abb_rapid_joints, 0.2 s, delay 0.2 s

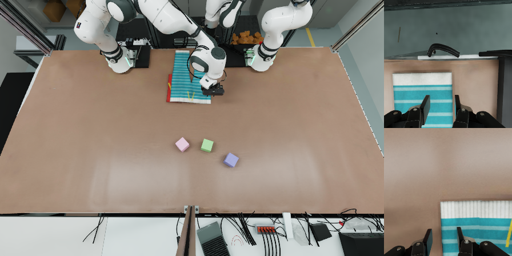R joints 74 47 -10 -83 9 130 64, 276 141 56, 0 0 -100, -2 -100 0, 40. L joints 10 -12 -127 -153 -23 159 86, -144 140 60, 1 -1 -100, 3 100 -1, 40. Camera 824 29 937, -33 -2 -94, 0 100 -2
T_ROB_R: MoveAbsJ [74.2,47.3,-9.9,-82.6,9.1,129.8,64.0], vmax, fine, tool0;
T_ROB_R: g_MoveTo 39.8;
T_ROB_L: MoveAbsJ [10.4,-12.4,-126.9,-153.4,-23.4,159.3,86.2], vmax, fine, tool0;
T_ROB_L: g_MoveTo 39.6;

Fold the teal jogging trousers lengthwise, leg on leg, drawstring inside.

T_ROB_R: MoveAbsJ [74.2,47.3,-10.0,-82.5,9.1,129.8,64.0], vmax, fine, tool0;
T_ROB_R: g_MoveTo 40.2;
T_ROB_L: MoveAbsJ [10.0,-11.6,-126.4,-154.3,-23.2,159.6,85.8], vmax, fine, tool0;
T_ROB_L: g_MoveTo 40.4;
